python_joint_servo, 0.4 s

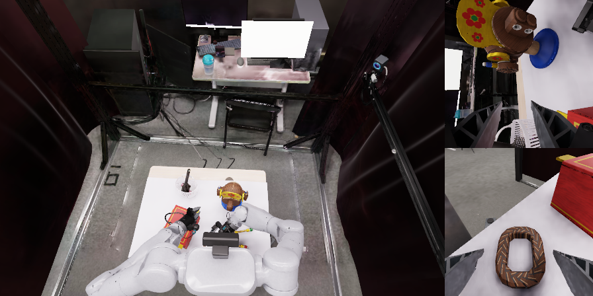R joints -51 -66 1 -65 14 -20 56, 196 51 74, -49 64 -59, 79 61 0, 78. L joints -59 34 111 -120 45 7 -2, 335 140 209, 75 -47 -46, -49 8 -87, 32. Camera -105 -16 1518, 54 3 -84, 4 -100 -1
right.servo_j([-0.899, -1.149, 0.010, -1.134, 0.246, -0.351, 0.976])
right.gripper.move(0.078)
left.servo_j([-1.026, 0.597, 1.943, -2.091, 0.784, 0.131, -0.038])
left.gripper.move(0.032)

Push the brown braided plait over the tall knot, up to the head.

right.servo_j([-0.901, -1.170, 0.006, -1.126, 0.239, -0.345, 0.971])
